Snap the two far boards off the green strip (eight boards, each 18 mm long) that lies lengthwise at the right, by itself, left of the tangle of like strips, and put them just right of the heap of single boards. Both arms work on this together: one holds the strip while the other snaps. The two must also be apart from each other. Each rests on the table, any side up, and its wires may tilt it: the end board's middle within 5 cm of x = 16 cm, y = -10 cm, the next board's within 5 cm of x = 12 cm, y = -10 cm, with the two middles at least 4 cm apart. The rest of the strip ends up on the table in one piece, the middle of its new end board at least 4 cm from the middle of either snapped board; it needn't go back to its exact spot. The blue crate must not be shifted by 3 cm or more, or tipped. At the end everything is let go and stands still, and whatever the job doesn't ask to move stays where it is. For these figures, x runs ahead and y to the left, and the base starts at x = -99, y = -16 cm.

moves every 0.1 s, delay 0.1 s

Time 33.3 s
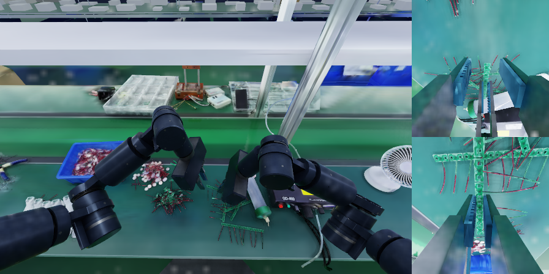C546 R511649323465593509475500403008e596607291 L496642325530595491525501597031e425601294 E500546

L502505501499500500489
L503508501
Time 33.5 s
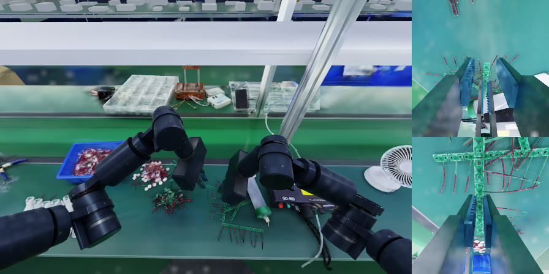C546 R511649323465593509475500403008e596607291 L496643326530595491525501597021e425601294 E500546

L504509501
L503508500e496498503
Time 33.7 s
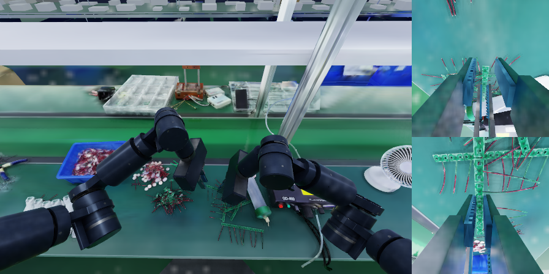C546 R511649323465593509475500403008e596607291 L497645326530595491525502597021e425601294 E500546

L502506500e495498503
L501505501
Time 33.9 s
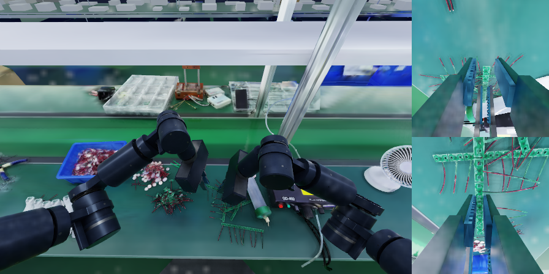C546 R511649323465593509475500403008e596607291 L498646325530595491525502597020e425601294 E500546

L501503500
L500501499500500500480
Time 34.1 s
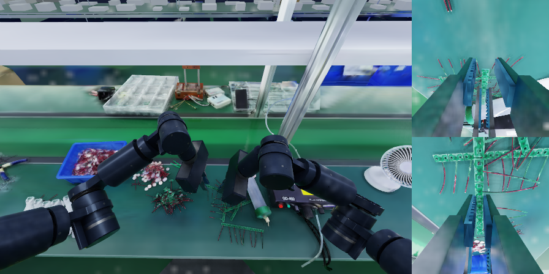C546 R511649323465593509475500403008e596607291 L499647326530595491525502597020e425601294 E500546

L500500500500500500480
L500500500500500500493
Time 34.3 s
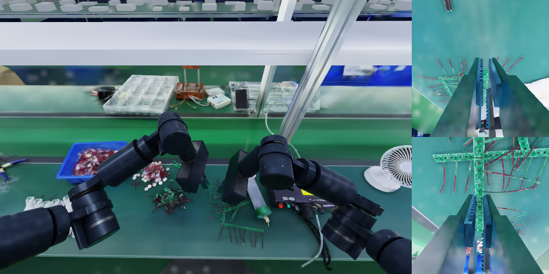C546 R511649323465593509475500403008e596607291 L499647326530595491525502597007e425601294 E500546

L500500500500500500493
L500500500500500500493
L500501500499500494493
L500501500497500489493
